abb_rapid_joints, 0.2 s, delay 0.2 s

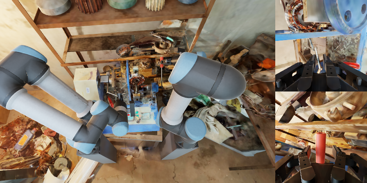R joints -209 -86 136 -143 -38 -41, 499 -209 149, 40 68 -61, 37 -73 -57, 52. L joints -299 -124 147 -69 -43 -51, 239 91 179, 87 6 -49, -49 -1 -87, 18. Camera -200 -5 1027, 48 -1 -88, -6 -100 -1
T_ROB_R: MoveAbsJ [-208.9,-85.7,136.1,-142.6,-37.5,-40.6], vmax, fine, tool0;
T_ROB_R: g_MoveTo 51.9;
T_ROB_L: MoveAbsJ [-298.8,-124.1,147.5,-69.5,-42.9,-51.0], vmax, fine, tool0;
T_ROB_L: g_MoveTo 17.7;

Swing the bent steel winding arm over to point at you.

T_ROB_R: MoveAbsJ [-208.5,-85.3,136.4,-143.3,-37.5,-40.1], vmax, fine, tool0;
T_ROB_R: g_MoveTo 52.0;
T_ROB_L: MoveAbsJ [-299.4,-123.4,148.5,-69.3,-42.8,-52.6], vmax, fine, tool0;
T_ROB_L: g_MoveTo 17.9;
